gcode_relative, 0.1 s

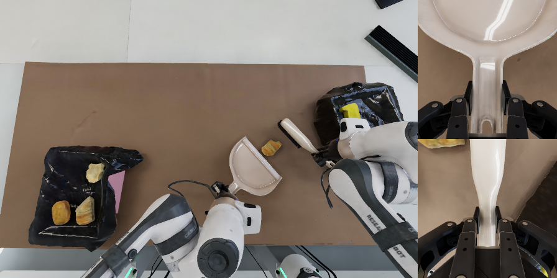R 517 -423 100, -3 -2 -100, 66 -75 0, 24. L 376 -81 117, 17 -19 -97, -75 -66 0, 36. Camera 474 6 761, 14 -2 -99, 0 -100 2

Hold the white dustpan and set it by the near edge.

T1 G91 G1 X0.0 Y0.0 Z0.0 A0.0 B0.0 C0.0 S0.3
T2 G91 G1 X0.2 Y0.1 Z-0.4 A0.0 B0.0 C0.0 S0.1
